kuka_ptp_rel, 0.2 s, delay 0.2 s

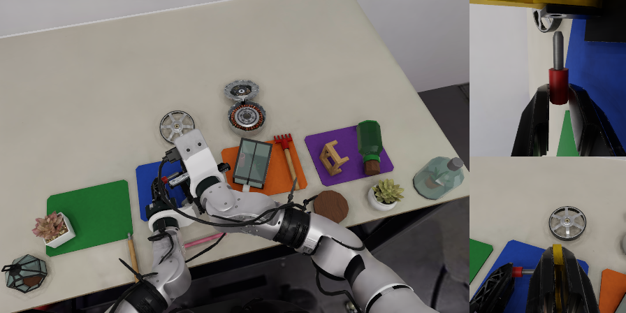R joints -58 -4 48 18 59 25 -45, 407 90 128, 89 31 -34, 33 -94 0, 8. L joints -32 37 -56 1 21 51 12, 396 159 43, 96 8 -27, -27 -8 -96, 16. Camera 68 60 712, 47 -10 -88, -20 -98 0

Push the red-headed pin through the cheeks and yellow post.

R: GRIP(0.0)
L: PTP_REL {A1 0.06, A2 -0.23, A3 0.22, A4 0.42, A5 -0.05, A6 -0.55, A7 0.26}
L: GRIP(0.0)
